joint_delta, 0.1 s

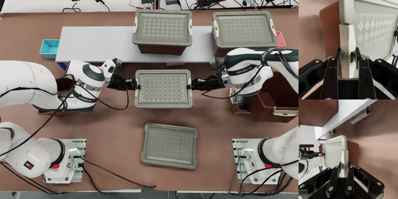R joints 48 -9 -7 -155 97 150 -45, 312 -161 176, 6 73 -68, -3 -68 -74, 27. L joints -35 -1 -9 -148 -100 149 45, 318 118 171, 2 -73 -68, -1 -68 73, 27. Camera -43 32 1036, 32 2 -95, 0 -100 -3

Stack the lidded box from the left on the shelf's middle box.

R505385516476379526657473 L500386502473611485356473
